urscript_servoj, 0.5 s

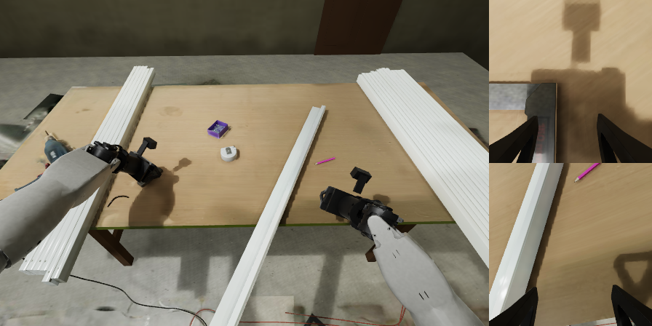R joints 2 -26 15 116 -74 -36 -49, 561 -196 104, 74 11 -67, -18 -92 -34, 62. L joints 43 53 -55 -69 38 35 34, 711 395 48, 43 -33 -84, -62 -79 0, 50. Torso joints -240. Base. Camera 157 62 714, 67 1 -75, 0 -100 -1
servoj([0.0406, -0.4522, 0.2605, 2.0167, -1.2887, -0.6369, -0.8558]) # right
rq_move(78) # right
servoj([0.7453, 0.9321, -0.9640, -1.1966, 0.6590, 0.6194, 0.6002]) # left
rq_move(114) # left
set_torso([-0.240])
set_base([0.000, 0.000, 0.0000])

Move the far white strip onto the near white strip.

rq_move(75) # right
servoj([0.6533, 0.9093, -0.8515, -1.4824, 0.8009, 0.8474, 0.2874]) # left
rq_move(113) # left
set_base([0.000, 0.000, -0.0001])
